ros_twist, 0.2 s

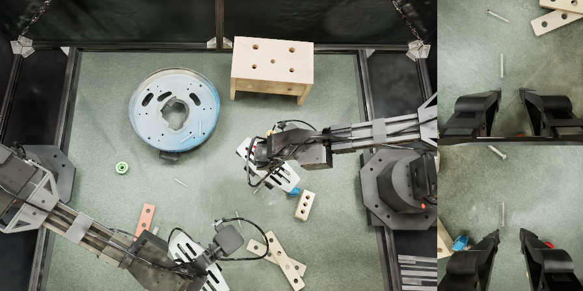R 19 -108 52, 0 1 -100, 64 77 1, 25. L -178 22 49, 18 -21 -96, -74 -67 0, 22. Camera -181 -7 887, 32 0 -95, 2 -100 0

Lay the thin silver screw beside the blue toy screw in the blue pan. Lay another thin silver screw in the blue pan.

right_twist: {linear: {x: -0.014, y: -0.017, z: -0.015}, angular: {x: 0.00, y: -0.03, z: -0.14}}
right_gripper: {position: 0.026}
left_twist: {linear: {x: 0.001, y: 0.002, z: -0.001}, angular: {x: 0.00, y: 0.00, z: 0.00}}
left_gripper: {position: 0.023}
